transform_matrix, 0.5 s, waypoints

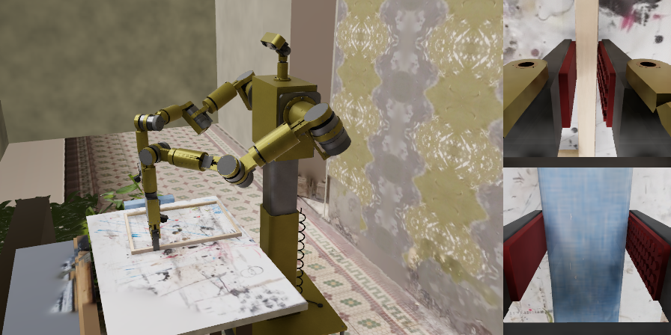R 556 -131 70, -1 1 -100, 3 -100 -1, 47. L 565 189 23, -1 2 -100, -3 100 2, 12. Base. Camera 674 1676 859, -29 -89 -34, -95 31 0
right matrix: 0.999 0.033 -0.013 0.556 0.033 -0.999 0.011 -0.131 -0.013 -0.012 -1.000 0.070; gripper: 0.047
left matrix: -1.000 -0.028 -0.006 0.565 -0.029 0.999 0.020 0.189 0.006 0.020 -1.000 0.023; gripper: 0.012
base: 0.000 0.000 0.000

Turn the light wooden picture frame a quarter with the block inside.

right matrix: 0.999 0.032 -0.009 0.427 0.032 -0.999 0.021 -0.024 -0.008 -0.021 -1.000 0.055; gripper: 0.003
left matrix: -1.000 -0.029 -0.007 0.565 -0.029 0.999 0.020 0.189 0.006 0.020 -1.000 0.023; gripper: 0.000
